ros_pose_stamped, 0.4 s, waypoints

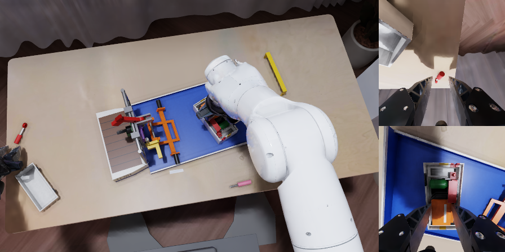R 521 -112 53, 5 1 -100, -44 90 -1, 41. L 498 533 34, 72 -11 -69, 14 99 -1, 32. Camera 172 15 999, 31 -4 -95, -14 -99 0
right_pose: {position: {x: 0.5207, y: -0.1125, z: 0.0534}, orientation: {x: -0.224, y: 0.974, z: -0.001, w: 0.026}}
right_gripper: {position: 0.0407}
left_pose: {position: {x: 0.4977, y: 0.5327, z: 0.0340}, orientation: {x: 0.062, y: 0.917, z: -0.033, w: 0.393}}
left_gripper: {position: 0.0316}

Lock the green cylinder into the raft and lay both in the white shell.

right_pose: {position: {x: 0.5216, y: -0.1125, z: 0.0529}, orientation: {x: -0.224, y: 0.974, z: -0.001, w: 0.027}}
right_gripper: {position: 0.0561}
left_pose: {position: {x: 0.4976, y: 0.5329, z: 0.0340}, orientation: {x: 0.061, y: 0.917, z: -0.033, w: 0.393}}
left_gripper: {position: 0.0324}
